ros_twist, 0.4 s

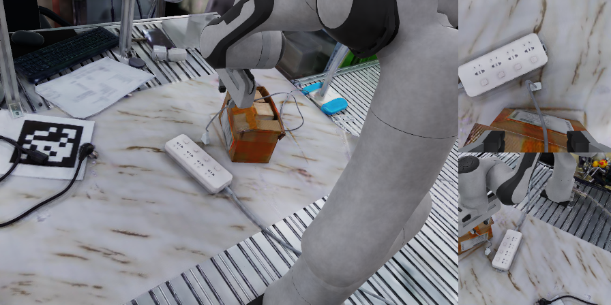R 514 -137 188, 0 0 -100, 98 -22 0, 50. Camera -90 470 815, 47 -54 -69, -56 -79 24

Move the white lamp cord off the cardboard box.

twist: {linear: {x: 0.006, y: -0.006, z: -0.060}, angular: {x: 0.00, y: 0.00, z: -0.01}}
gripper: {position: 0.050}
